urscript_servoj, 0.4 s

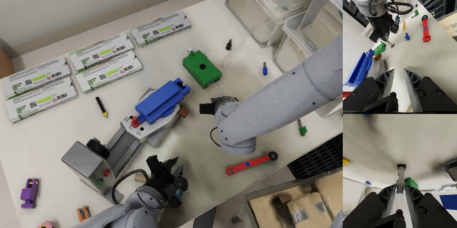R joints 15 -48 -67 -113 -38 40 45, 433 -308 60, 63 -31 -71, 44 90 0, 18. L joints 38 -52 15 -114 -17 27 15, 321 -101 59, 47 -70 -54, -80 -7 -60, 22. Camera 117 23 809, 41 -21 -89, -47 -89 0
servoj([0.2637, -0.8301, -1.1722, -1.9723, -0.6713, 0.6918, 0.7899]) # right
rq_move(201) # right
servoj([0.6571, -0.9011, 0.2672, -1.9857, -0.3048, 0.4746, 0.2637]) # left
rq_move(186) # left

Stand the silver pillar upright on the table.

servoj([0.2583, -0.8283, -1.1704, -1.9708, -0.6759, 0.6927, 0.7906]) # right
rq_move(164) # right
rq_move(184) # left
